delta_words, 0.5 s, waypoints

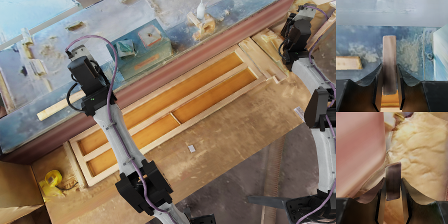R 482 827 693, 34 12 93, 94 -2 -34, 23. L -305 687 367, -41 58 70, 86 0 51, 21. Camera 899, -7 94 33, 100 8 0

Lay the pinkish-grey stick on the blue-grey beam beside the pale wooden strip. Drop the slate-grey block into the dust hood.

R right 6 up 2 away 5 tipaway 1 close 23 L left 8 down 17 away 7 cw 1 close 21
